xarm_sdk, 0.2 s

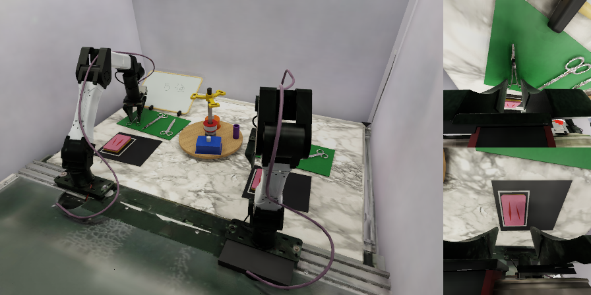R 226 -249 90, 30 2 -95, 6 -100 0, 81. L 421 403 18, 1 1 -100, 35 -94 0, 34. Camera -473 -370 673, 75 29 -59, 37 -93 0
right.set_servo_cartesian([226.0, -248.8, 89.8, 179.9, -17.5, 3.5])
right.set_gripper_position(782)
left.set_servo_cartesian([420.7, 403.2, 17.5, -179.9, -0.8, 20.5])
left.set_gripper_position(328)

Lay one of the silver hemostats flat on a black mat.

right.set_servo_cartesian([228.7, -248.1, 91.9, 180.0, -18.3, 3.4])
right.set_gripper_position(788)
left.set_servo_cartesian([420.4, 402.3, 14.5, -179.9, -0.1, 20.2])
left.set_gripper_position(326)
